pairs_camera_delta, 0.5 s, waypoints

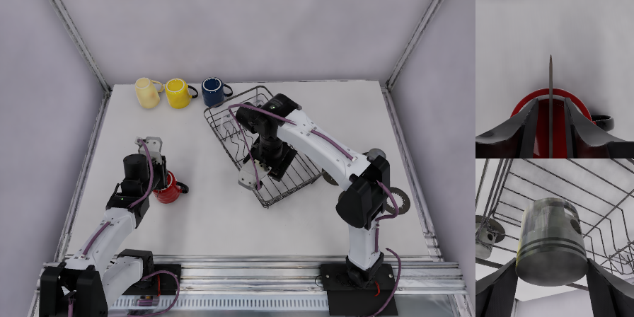R 106 2 881, 5 50 86, -85 -43 30, 59. L -237 39 969, 11 -45 88, 99 7 -8, 21. Camera 954, -3 -51 -86

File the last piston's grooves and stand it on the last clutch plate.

R: position x=+0 y=+0 z=+0 grip=-41 | L: position x=-4 y=+2 z=-39 rotation rx=+11.0 ry=+0.6 rz=-1.1 grip=+43
